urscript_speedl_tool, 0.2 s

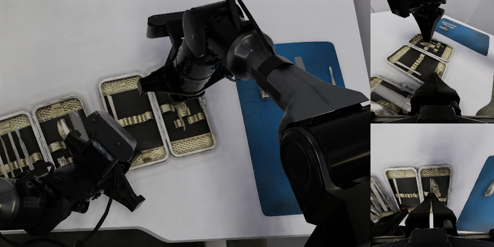R 170 808 344, -1 100 -1, 96 1 28, 2. L 105 834 248, 61 62 50, 69 -11 -71, 0. Camera 851, 21 92 34, 97 -22 0

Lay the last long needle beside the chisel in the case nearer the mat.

speedl(in_tool([0.002, -0.088, 0.001, 0.00, 0.00, -0.04]), a=5) # right
rq_move(255) # right
speedl(in_tool([-0.002, 0.000, 0.002, 0.00, 0.00, 0.00]), a=5) # left
rq_move(255) # left
